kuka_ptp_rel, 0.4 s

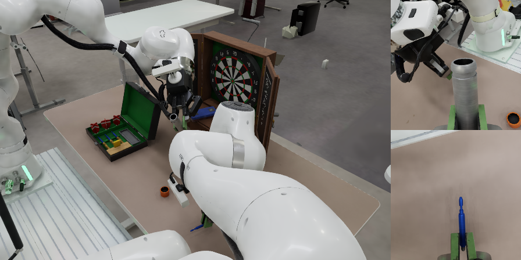R joints 73 -57 -63 -159 -44 108 -116, 286 -324 55, -18 5 -98, 20 98 1, 5. L joints -35 17 0 -102 -63 100 138, 368 -119 215, -57 -67 -47, -65 72 -24, 22. Camera -81 -697 720, 54 61 -58, 75 -66 0

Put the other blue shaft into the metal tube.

R: PTP_REL {A1 -3.41, A2 -0.88, A3 3.77, A4 0.52, A5 5.99, A6 0.28, A7 12.33}
R: GRIP(0.1)
L: GRIP(0.0)
